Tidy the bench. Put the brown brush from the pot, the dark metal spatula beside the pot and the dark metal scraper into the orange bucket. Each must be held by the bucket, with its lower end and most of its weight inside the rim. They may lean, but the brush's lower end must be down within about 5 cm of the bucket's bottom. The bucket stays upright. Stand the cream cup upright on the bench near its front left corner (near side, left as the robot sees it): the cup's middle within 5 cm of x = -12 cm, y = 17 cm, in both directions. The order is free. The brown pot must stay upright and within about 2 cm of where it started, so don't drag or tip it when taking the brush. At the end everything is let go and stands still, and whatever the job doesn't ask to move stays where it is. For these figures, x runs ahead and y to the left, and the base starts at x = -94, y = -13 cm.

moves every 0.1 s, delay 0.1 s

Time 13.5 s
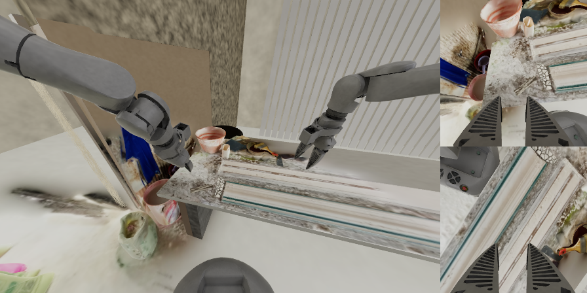C533 R599598369500599517465484592060e630505275 L462598359499587548593518468052e411468277 E500533

B519487509
B519487509
B519487509
B519487509
B519487509
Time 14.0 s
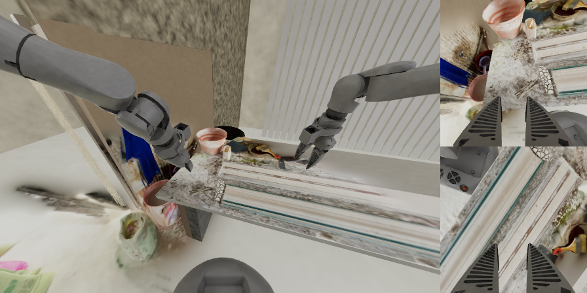C534 R595602369500599517465484592060e626509275 L457601358499587548593518468052e407472276 E500533

B518487509
B518487509
B518487509
B519487509
B519487509
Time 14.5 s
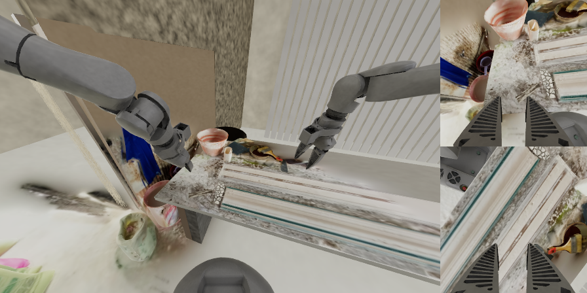C533 R598598368500599517465484592060e629505274 L461598358499587548593518468052e410468276 E500533

B519487509
B519488510
B519488510
B519488509
B519487509
